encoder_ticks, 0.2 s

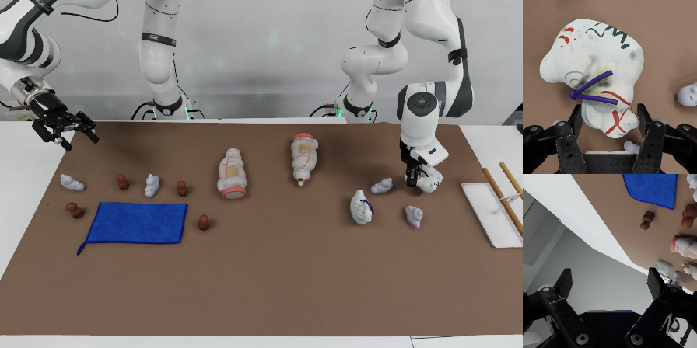R joints -76 -22 33 -140 76 94 24, 482 -510 261, 58 69 -45, -80 34 -50, 84. L joints -3 -9 -1 -144 26 133 -88, 449 495 64, 0 33 -95, 94 -32 -11, 62. Camera 1036 -40 875, -59 2 -80, 1 100 2
1180,1797,2426,461,2916,3123,2323,84,2011,1949,2032,412,2348,3567,1047,62

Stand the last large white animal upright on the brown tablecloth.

1180,1797,2426,461,2916,3123,2323,85,2009,1958,2043,434,2302,3547,1114,22
